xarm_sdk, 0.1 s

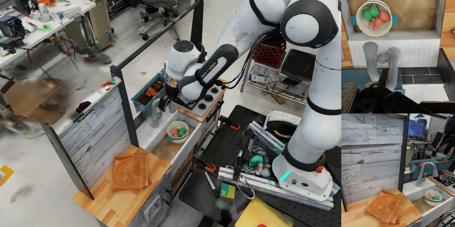R 557 48 408, 19 -1 -98, -2 100 -1, 90. Camera 88 700 1267, 38 -54 -75, -82 -57 0
arm.set_servo_cartesian([556.8, 47.9, 407.8, -179.4, 11.1, -178.6])
arm.set_gripper_position(849)

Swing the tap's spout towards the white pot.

arm.set_servo_cartesian([541.6, 51.3, 409.1, -180.3, 9.9, -179.8])
arm.set_gripper_position(846)
